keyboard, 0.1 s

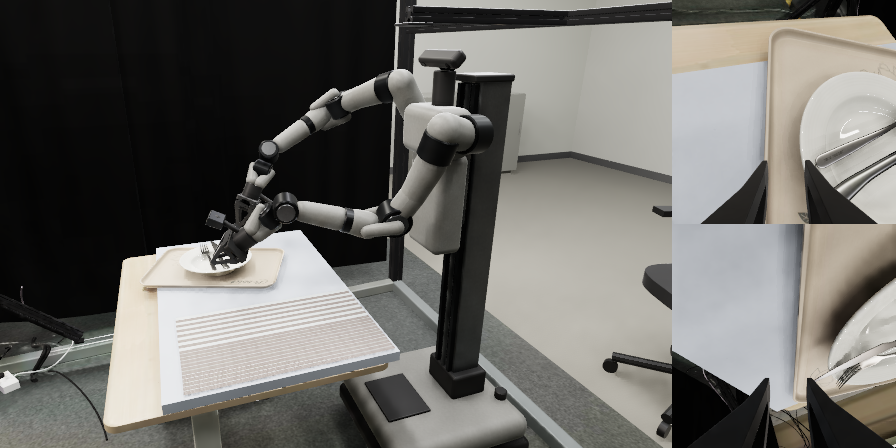R -311 536 1477, -38 90 -21, -2 -24 -97, 24. L -320 529 1182, -79 60 17, 2 -25 97, 23. Camera 627, 0 34 94, 100 0 0

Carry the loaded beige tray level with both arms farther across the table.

R> a1 L> f1
